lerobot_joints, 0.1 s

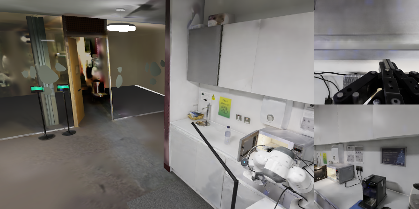R joints 2 -47 89 -159 -20 156 110, 380 -197 22, -1 -81 -58, 100 0 -1, 0. Camera -409 1308 1060, 84 -47 -27, -49 -87 0
{"j1.pos": 2.5, "j2.pos": -47.1, "j3.pos": 89.4, "j4.pos": -159.2, "j5.pos": -20.4, "j6.pos": 156.4, "j7.pos": 110.0, "grip.pos": 0}

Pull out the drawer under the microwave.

{"j1.pos": -2.0, "j2.pos": -52.8, "j3.pos": 96.5, "j4.pos": -160.4, "j5.pos": -20.6, "j6.pos": 160.5, "j7.pos": 115.5, "grip.pos": 0}
